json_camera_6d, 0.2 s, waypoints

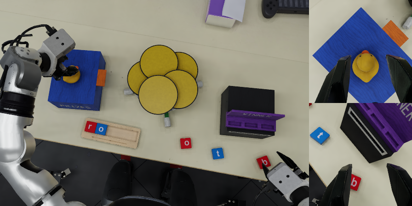R 303 149 703, -25 -54 81, 69 -68 -24, 43. L -226 -103 735, 35 -9 93, 67 72 -18, 44. Camera 846, 0 -24 -97
{"right": {"position": [0.303, 0.149, 0.703], "rotation": [-0.681, -0.497, -0.538, 0.690, -0.682, -0.244], "gripper": 0.043}, "left": {"position": [-0.226, -0.103, 0.735], "rotation": [0.659, -0.683, -0.313, 0.667, 0.724, -0.175], "gripper": 0.044}}

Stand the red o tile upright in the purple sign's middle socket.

{"right": {"position": [0.276, 0.144, 0.722], "rotation": [-0.631, -0.527, -0.570, 0.708, -0.691, -0.145], "gripper": 0.044}, "left": {"position": [-0.228, -0.101, 0.736], "rotation": [0.660, -0.691, -0.295, 0.672, 0.718, -0.179], "gripper": 0.044}}
